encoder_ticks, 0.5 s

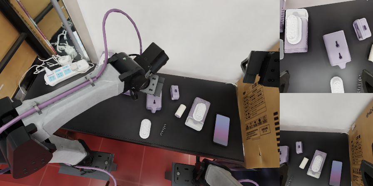R joints -12 69 105 -82 -7 -11, 254 -266 421, 71 -4 -70, 0 -100 6, 90. L joints -41 86 75 -54 -13 -27, 292 27 211, 45 -10 -89, -19 -98 2, 90. Camera -12 6 717, 45 6 -89, 13 -99 0
1906,2828,3245,1119,1973,1922,90,1585,3025,2900,1434,1905,1735,90

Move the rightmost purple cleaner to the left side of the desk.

1906,2828,3245,1119,1969,1920,90,1504,3144,2960,1494,1871,1669,90
